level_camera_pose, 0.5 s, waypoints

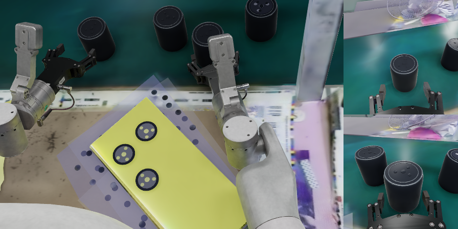R -35 786 584, -19 26 95, 98 0 19, 70. L -325 739 594, 28 34 90, 96 0 -29, 70. Camera 832, -13 86 49, 99 15 0
R491696396481526595598500519070 L419685398528534590596500471070

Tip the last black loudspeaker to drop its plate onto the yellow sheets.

R502695387492526596600500508071 L419685398528534590596500471071
